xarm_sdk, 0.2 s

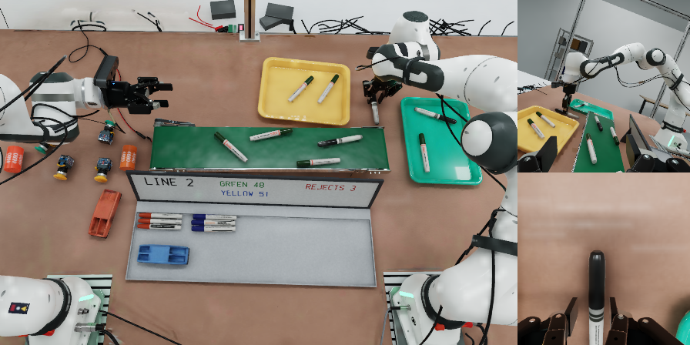R 681 -463 24, -14 0 -99, 0 -100 0, 38. L 547 228 257, -1 -100 0, -94 1 35, 76. Camera 7 3 1092, 34 -3 -94, -1 -100 3
right.set_servo_cartesian([680.8, -463.0, 23.8, -179.9, 8.3, 0.1])
right.set_gripper_position(367)
left.set_servo_cartesian([547.3, 228.4, 256.6, 90.2, -69.7, -0.6])
left.set_gripper_position(724)

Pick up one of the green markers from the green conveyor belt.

right.set_servo_cartesian([674.2, -465.1, 45.4, -180.0, 8.9, -0.1])
right.set_gripper_position(368)
left.set_servo_cartesian([547.2, 228.4, 256.8, 90.1, -69.7, -0.5])
left.set_gripper_position(728)
